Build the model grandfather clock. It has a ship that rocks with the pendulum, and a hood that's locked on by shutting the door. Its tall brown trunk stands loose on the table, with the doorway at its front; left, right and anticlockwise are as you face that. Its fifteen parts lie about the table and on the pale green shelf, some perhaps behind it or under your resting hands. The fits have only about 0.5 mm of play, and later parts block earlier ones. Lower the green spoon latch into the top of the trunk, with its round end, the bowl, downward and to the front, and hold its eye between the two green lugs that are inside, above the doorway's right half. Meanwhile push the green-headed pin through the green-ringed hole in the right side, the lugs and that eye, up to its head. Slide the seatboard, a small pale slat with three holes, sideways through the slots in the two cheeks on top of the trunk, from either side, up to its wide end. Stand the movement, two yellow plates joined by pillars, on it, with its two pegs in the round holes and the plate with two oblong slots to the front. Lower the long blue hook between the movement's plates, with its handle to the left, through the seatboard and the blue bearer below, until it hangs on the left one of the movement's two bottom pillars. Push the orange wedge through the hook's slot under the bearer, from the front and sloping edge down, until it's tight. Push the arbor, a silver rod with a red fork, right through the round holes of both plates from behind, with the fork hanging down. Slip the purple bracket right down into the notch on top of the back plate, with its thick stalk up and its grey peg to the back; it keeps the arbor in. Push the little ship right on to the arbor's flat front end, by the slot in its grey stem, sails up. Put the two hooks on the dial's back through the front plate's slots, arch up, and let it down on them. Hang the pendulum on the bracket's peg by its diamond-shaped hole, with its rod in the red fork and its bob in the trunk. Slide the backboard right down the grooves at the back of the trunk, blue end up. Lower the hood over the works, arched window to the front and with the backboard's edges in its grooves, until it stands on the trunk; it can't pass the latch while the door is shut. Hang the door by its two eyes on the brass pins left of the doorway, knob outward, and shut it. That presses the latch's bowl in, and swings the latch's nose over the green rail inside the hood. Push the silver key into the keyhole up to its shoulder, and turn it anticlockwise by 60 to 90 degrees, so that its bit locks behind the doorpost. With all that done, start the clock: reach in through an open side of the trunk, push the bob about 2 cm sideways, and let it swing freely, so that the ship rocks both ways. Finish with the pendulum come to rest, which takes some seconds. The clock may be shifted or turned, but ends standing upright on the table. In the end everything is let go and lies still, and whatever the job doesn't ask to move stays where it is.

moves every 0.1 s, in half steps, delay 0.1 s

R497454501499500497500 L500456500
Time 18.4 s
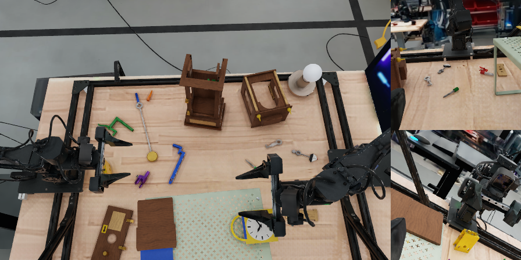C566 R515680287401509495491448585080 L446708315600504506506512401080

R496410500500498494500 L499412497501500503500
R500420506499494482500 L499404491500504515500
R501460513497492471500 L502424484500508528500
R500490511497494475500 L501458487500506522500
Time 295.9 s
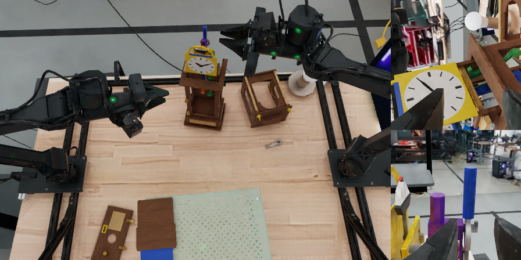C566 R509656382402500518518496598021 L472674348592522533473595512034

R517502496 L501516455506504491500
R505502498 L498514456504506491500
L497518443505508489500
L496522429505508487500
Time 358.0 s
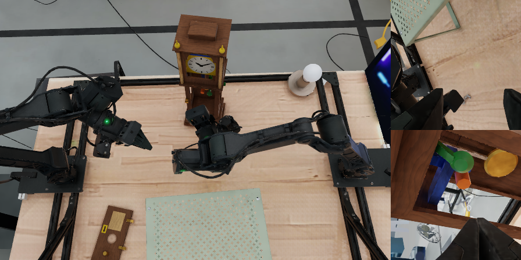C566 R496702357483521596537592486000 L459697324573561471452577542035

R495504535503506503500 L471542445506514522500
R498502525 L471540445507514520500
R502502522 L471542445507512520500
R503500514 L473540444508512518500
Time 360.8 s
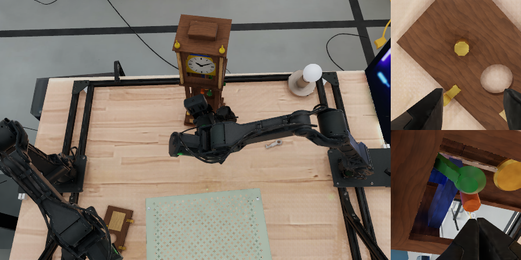C566 R495703364486520597535593486000 L425740267499599487450511586035

L492510488502502505500
L493508491503502503500
L494506493
L493506495501502503500
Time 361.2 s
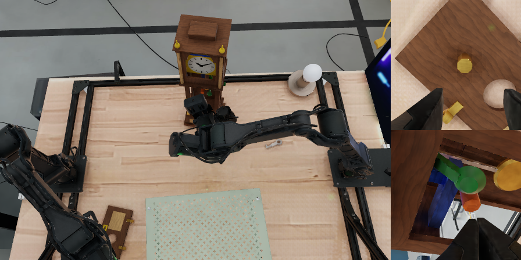C566 R495703364486520597535593486000 L423742265496599489451508587035

L495506496
L496506494503502503500
L496506494
L497502497
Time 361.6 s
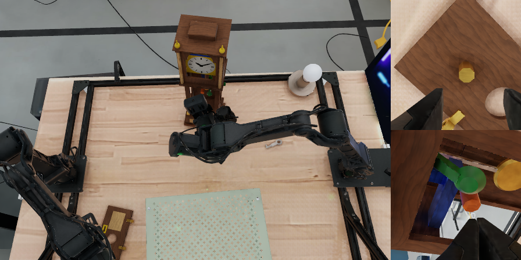C566 R495703364486520597535593486000 L422743264495599490451506587035

hold
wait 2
R500502504
R502504512
R501502513
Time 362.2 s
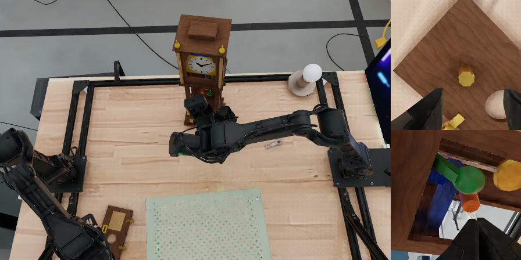C566 R495703365486520597535593486000 L422743264494599490451506587035

R500500515
R501500513
R504500512
R503500510
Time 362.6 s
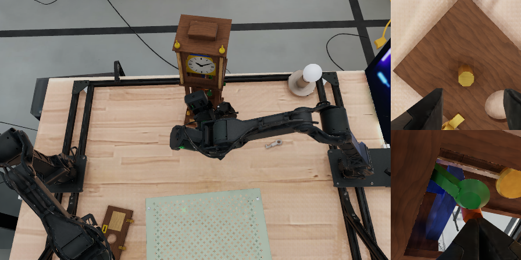C566 R495703368486520597535593486000 L422743264494599490451506587035

R503500510
R501500507
R502500505
R502500501
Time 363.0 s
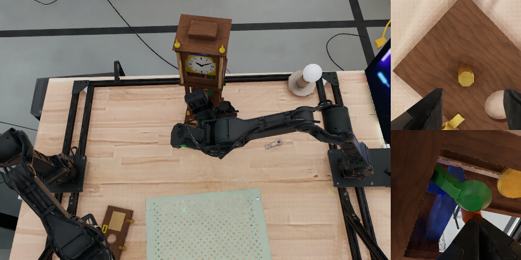C566 R495703368485520597535593486000 L422743264494599490451506587035

R501500498
R500500496
R500500496
R500500494
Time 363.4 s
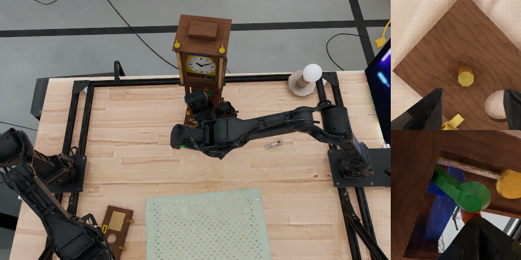C566 R495703368486520597535593486000 L422743264494599490451506587035

R497500490
R496500488
R498500488
R499500493
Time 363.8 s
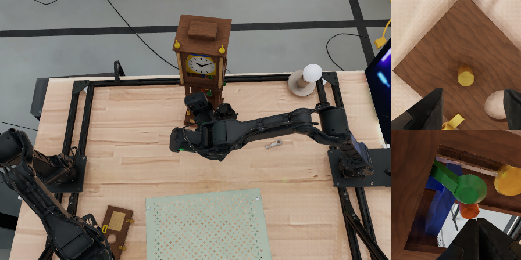C566 R495703366486520597535593486000 L422743264494599490451506587035

hold
hold
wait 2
L499518497498500499491
L499534497499500502491
